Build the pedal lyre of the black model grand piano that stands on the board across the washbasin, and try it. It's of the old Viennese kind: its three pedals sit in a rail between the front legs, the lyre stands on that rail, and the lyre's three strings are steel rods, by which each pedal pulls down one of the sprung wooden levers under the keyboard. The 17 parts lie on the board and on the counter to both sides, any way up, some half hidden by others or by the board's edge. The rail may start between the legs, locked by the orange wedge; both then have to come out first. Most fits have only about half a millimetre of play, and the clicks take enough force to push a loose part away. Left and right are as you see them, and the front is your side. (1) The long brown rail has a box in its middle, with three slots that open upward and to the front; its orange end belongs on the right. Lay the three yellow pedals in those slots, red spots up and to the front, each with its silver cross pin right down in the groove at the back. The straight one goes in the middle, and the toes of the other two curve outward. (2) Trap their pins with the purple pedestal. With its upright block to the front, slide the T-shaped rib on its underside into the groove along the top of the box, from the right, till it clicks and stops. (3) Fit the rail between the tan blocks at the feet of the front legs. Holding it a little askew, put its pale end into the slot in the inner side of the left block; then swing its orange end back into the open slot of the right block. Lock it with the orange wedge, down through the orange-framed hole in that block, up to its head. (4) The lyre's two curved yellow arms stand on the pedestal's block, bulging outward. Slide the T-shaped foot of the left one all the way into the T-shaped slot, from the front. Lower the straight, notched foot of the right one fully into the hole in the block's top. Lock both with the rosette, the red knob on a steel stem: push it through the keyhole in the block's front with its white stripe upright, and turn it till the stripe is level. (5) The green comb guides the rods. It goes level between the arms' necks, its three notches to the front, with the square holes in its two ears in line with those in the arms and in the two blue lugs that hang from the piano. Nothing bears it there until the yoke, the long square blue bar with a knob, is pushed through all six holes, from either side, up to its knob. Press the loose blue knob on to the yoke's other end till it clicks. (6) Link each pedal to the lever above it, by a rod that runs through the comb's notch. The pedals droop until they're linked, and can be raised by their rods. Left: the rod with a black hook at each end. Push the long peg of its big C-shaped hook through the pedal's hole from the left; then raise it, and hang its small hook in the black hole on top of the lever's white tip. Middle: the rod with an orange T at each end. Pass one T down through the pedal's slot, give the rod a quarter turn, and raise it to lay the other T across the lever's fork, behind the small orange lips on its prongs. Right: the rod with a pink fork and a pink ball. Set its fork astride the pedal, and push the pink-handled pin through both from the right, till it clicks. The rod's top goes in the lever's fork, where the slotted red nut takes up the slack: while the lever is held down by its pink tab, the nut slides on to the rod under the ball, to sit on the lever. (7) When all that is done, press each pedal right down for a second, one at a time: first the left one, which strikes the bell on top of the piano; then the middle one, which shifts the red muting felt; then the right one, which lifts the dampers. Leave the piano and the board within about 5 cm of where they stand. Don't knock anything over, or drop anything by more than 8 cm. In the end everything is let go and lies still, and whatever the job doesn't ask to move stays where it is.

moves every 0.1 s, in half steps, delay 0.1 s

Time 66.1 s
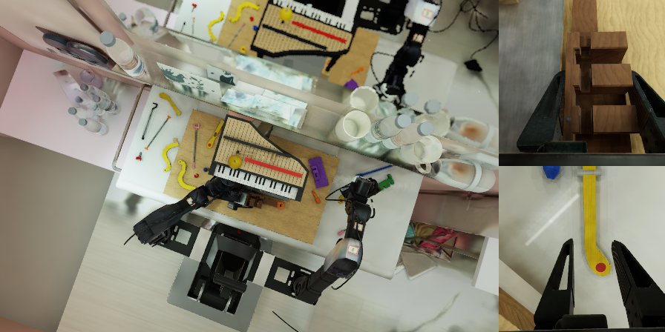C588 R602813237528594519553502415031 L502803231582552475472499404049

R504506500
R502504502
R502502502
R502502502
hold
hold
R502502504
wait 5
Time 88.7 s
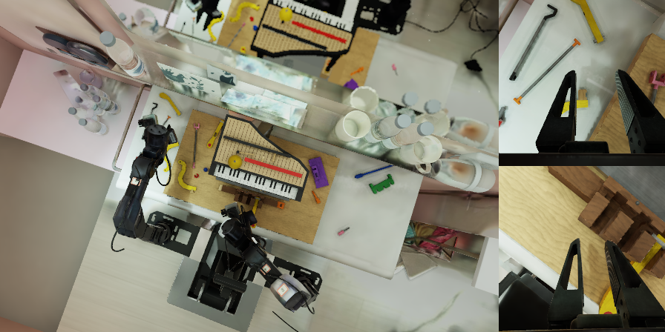C588 R489794223484581556591491540020 L420786298494577563598491520032

R488488501510480497500 L502532548498480502500
R486488502512478499500 L503546562496478502500
R490490499508486499500 L505538540494488503500
R492490499508488499500 L502538534496488504500
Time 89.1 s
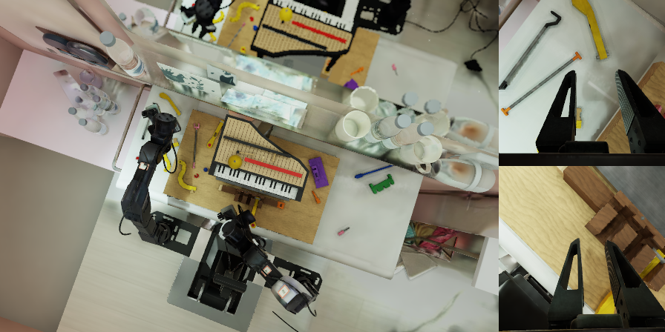C588 R487793224478578558585486550020 L420793307485578560594493532032

R488486499512482497500 L501538542500482504500
R486486500514478496500 L504552554498480504500
R492490499510486499500 L504544534496488502500
R494488499510488499500 L503544530498488504500
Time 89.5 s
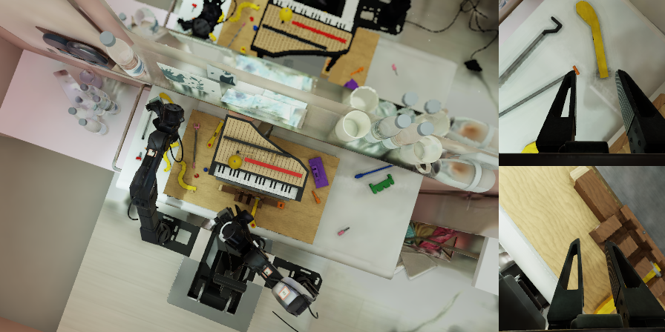C588 R485791224474575561578480559020 L420801315476579557590495544032

R492486497514482496500 L500544534500482504500
R488484497516480496500 L503560544500482504500
R485482496520476496500 L502566536497484506500
R483478496521472493500 L501556528499486506500
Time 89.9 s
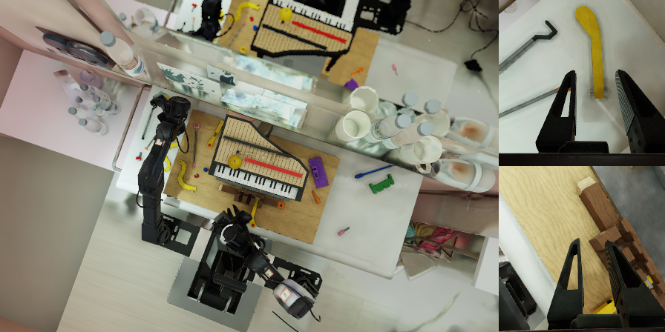C588 R482789224467569564568469567020 L419812323466578553583498556032

R485478494523472493500 L504528516500494504500
R485474494525472493500 L503508506
R489476489525472493500 L502496502
R489474489527474493500 L502496500
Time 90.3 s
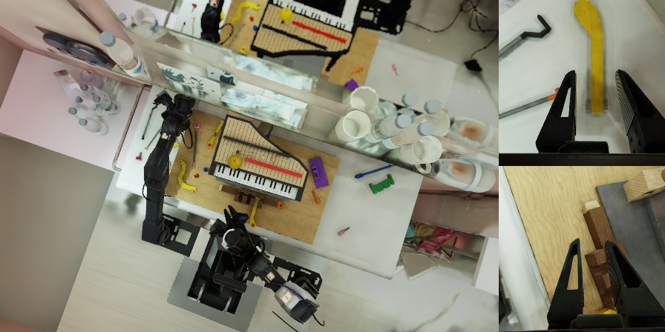C588 R479786224459562567552456573020 L420816325463577552581500558032

R491474489527476493500
R490472487527476493500
R492472487529476491500
R494472487529478491500
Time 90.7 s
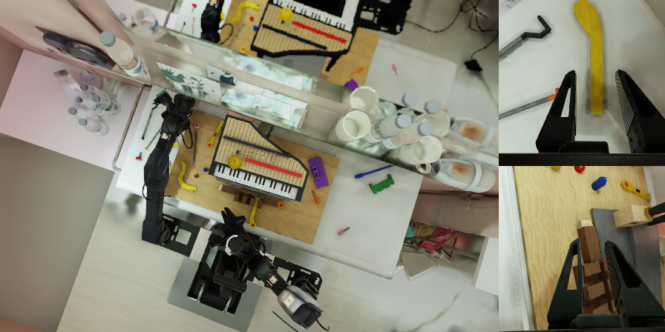C588 R477782222451552570535438571020 L420816325463577552581500558032

R496470486531480488500
R498468486531482488500
R498468484531484488500
R500468484531486486500
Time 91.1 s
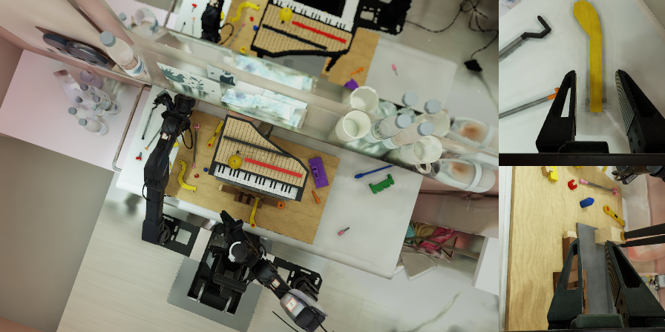C588 R475777220445543572518422560020 L420815325463577552581500558032

R502468484531486486500
R502468484531486488500
R503476488519492494500
R503482490515496494500
